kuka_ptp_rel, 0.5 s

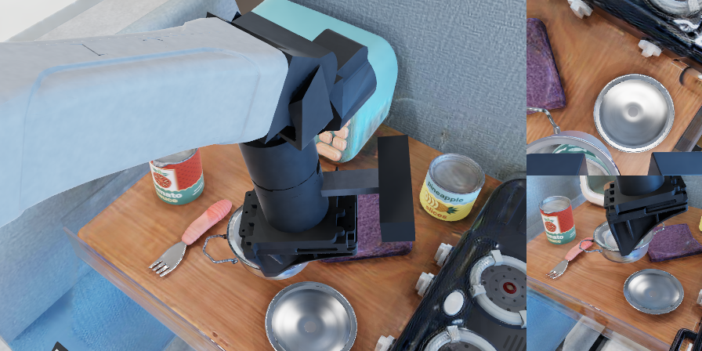R joints -3 90 66 -59 11 55, 273 -11 93, 11 -20 -97, -86 -52 1, 11. Camera 42 -183 569, 51 40 -76, 61 -79 0

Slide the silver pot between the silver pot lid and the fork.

PTP_REL {A1 3.24, A2 1.85, A3 -5.92, A4 5.93, A5 -0.09, A6 -2.14}
GRIP(0.0)
